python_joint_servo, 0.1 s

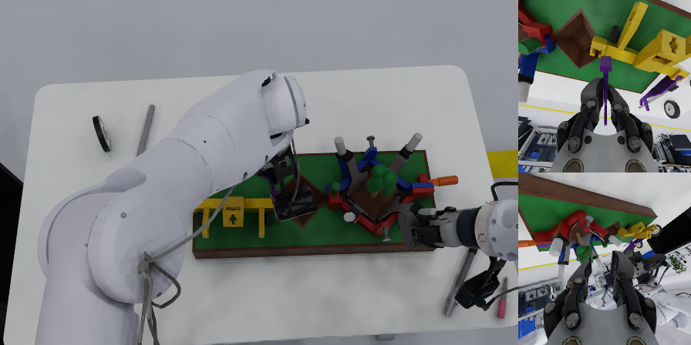R joints 50 -32 -73 -125 -142 -5 -19, 374 -192 216, 30 49 -82, -37 85 37, 30. L joints -15 -96 55 -55 95 -41 44, 510 33 151, 1 -3 -100, -23 97 -3, 6. Camera 139 72 1019, 39 -2 -92, -6 -100 0
right.servo_j([0.875, -0.550, -1.278, -2.176, -2.472, -0.093, -0.324])
right.gripper.move(0.030)
left.servo_j([-0.265, -1.674, 0.955, -0.956, 1.658, -0.710, 0.776])
left.gripper.move(0.006)

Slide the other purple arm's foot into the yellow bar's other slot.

right.gripper.move(0.031)
left.servo_j([-0.236, -1.748, 1.003, -0.852, 1.766, -0.591, 0.912])
left.gripper.move(0.000)
